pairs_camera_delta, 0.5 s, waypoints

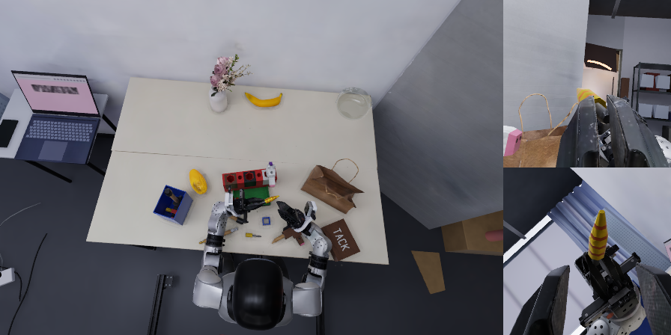R 97 138 933, -75 -59 -31, -2 -44 90, 43. L 31 117 914, 84 -25 -48, 0 89 -46, 7. Camera 1124, 1 -35 -93

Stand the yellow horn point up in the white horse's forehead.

R: position x=+3 y=+2 z=+1 rotation rx=-0.7 ry=-0.2 rz=+0.1 grip=+1 | L: position x=-1 y=-2 z=-4 rotation rx=+0.0 ry=+0.7 rz=-0.2 grip=-7
